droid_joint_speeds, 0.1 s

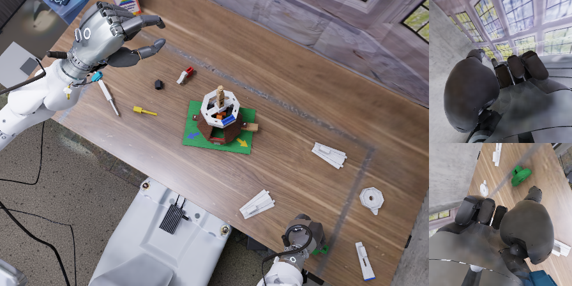R joints -100 -52 19 -138 -78 4 50, 369 -422 97, 2 -61 -79, -100 -6 2, 76, tips -47 -124 239, -46 -216 240, -13 -152 139, 9 -147 136, 26 -157 126. L joints 52 52 9 -118 38 -10 26, 566 124 467, 74 -62 -26, 38 7 92, 23, tips -34 143 237, -34 174 236, -12 143 142, 9 141 144, 23 151 131. Camera 318 -134 956, 20 11 -97, 48 -88 0

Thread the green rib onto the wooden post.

[0.02, 0.04, -0.10, 0.05, -0.15, -0.12, 0.02, 0.16, 0.000, 0.000, 0.000, 0.000, 0.000, 0.000, 0.000, 0.000, 0.000, 0.000, 0.000, 0.000, 0.000, 0.000, 0.000, 0.00, 0.00, 0.00, 0.00, 0.00, 0.00, 0.00, 0.76, 0.000, 0.000, 0.000, 0.000, 0.000, 0.000, 0.000, 0.000, 0.000, 0.000, 0.000, 0.000, 0.000, 0.000, 0.000]
